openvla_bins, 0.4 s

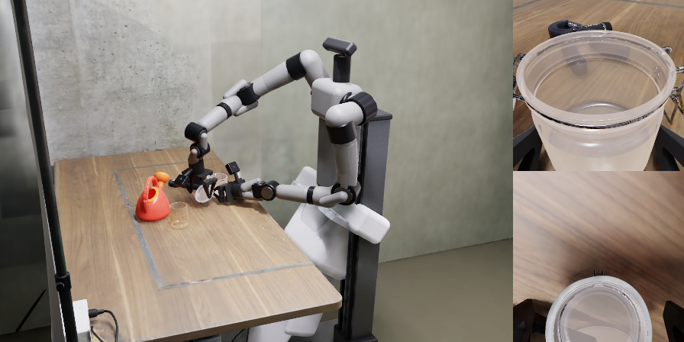R -213 82 2090, 8 90 44, -83 -19 53, 89. L -137 72 2167, -69 -2 72, 71 -24 67, 77. Camera 839, 0 -94 -34

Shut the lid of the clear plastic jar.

129 137 134 129 130 128 255 128 128 128 128 128 128 200
